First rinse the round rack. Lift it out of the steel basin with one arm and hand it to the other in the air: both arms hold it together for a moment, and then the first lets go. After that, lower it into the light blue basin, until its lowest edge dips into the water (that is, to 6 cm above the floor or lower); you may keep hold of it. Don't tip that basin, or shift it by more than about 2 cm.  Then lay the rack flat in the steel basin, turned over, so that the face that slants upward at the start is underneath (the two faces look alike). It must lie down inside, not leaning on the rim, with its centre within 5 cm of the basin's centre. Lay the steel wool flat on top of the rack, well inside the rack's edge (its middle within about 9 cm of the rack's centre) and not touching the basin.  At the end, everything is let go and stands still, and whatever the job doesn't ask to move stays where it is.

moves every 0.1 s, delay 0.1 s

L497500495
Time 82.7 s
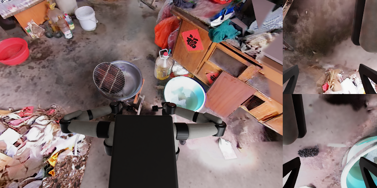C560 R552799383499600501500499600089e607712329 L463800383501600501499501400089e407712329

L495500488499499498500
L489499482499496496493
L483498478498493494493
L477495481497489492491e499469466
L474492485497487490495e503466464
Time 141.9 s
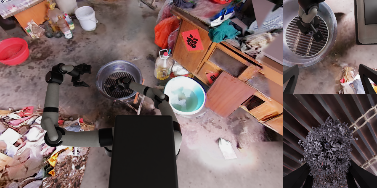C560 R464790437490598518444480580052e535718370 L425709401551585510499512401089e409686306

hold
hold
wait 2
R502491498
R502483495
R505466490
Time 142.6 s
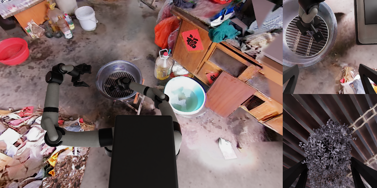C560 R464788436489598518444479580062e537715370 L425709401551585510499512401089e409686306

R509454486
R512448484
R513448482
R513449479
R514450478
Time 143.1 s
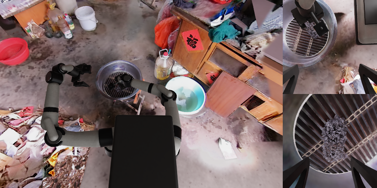C560 R467768428489598518444479580062e544704368 L425709401551585510499512401089e409686306

R512461484
R509472489
R506487493
R503495495
R502498498
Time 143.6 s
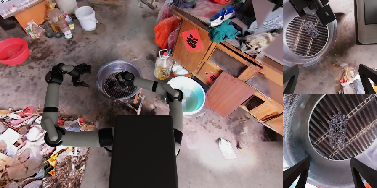C560 R470754423489598519444479580062e550695365 L425709401551585510499512401089e409686306

R501498497
R501498498
R501498498
R501498498
R501498497
R501498497
R501498499
R501498498
R501498499
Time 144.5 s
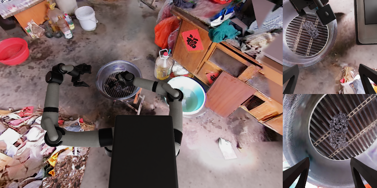C560 R470754422490598518444479580062e550695365 L425709401551585510499512401089e409686306

R501499499
R500499498
R501499499
R501499499
R501499499
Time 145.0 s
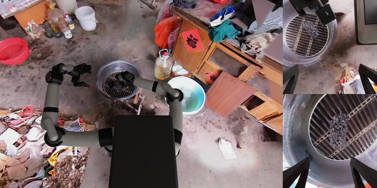C560 R470754422490598518444479580062e550695365 L425709401551585510499512401089e409686306

R500499499
R501499499
R500499499
hold
hold
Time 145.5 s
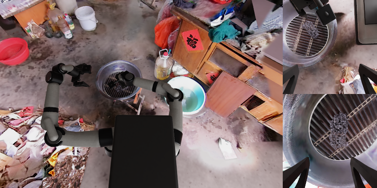C560 R470754422490598518444479580062e550695365 L425709401551585510499512401089e409686306

done
